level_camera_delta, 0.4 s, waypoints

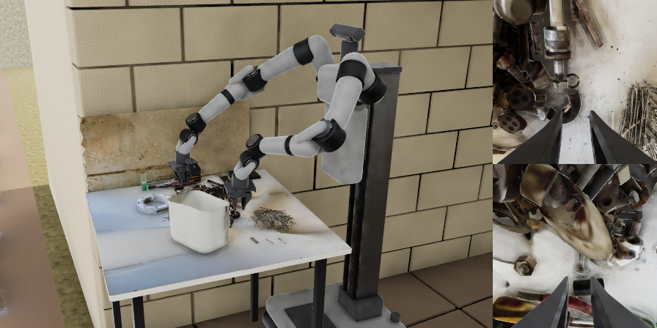R -246 796 1952, -1 100 2, -83 0 -56, 20. L -27 794 1727, -5 98 17, 96 0 27, 26. Camera 832, 0 34 94, 100 0 0

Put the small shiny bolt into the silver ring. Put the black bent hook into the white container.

R501522497499503500499 L496522508500500501501
